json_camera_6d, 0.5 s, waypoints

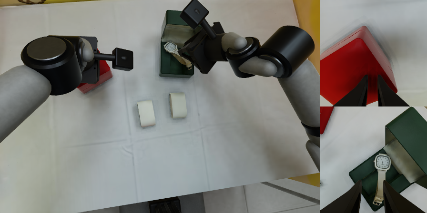R 64 -147 532, -57 -20 79, 60 -76 25, 28. L -179 -88 529, -13 14 98, 3 99 -14, 12. Camera 627, 13 -14 -98
{"right": {"position": [0.064, -0.147, 0.532], "rotation": [-0.557, -0.618, -0.555, 0.600, -0.761, 0.246], "gripper": 0.028}, "left": {"position": [-0.179, -0.088, 0.529], "rotation": [0.991, -0.009, 0.133, 0.028, 0.990, -0.138], "gripper": 0.012}}

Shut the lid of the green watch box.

{"right": {"position": [0.068, -0.148, 0.533], "rotation": [-0.557, -0.623, -0.550, 0.607, -0.757, 0.243], "gripper": 0.028}, "left": {"position": [-0.179, -0.088, 0.529], "rotation": [0.991, -0.009, 0.132, 0.027, 0.990, -0.139], "gripper": 0.012}}
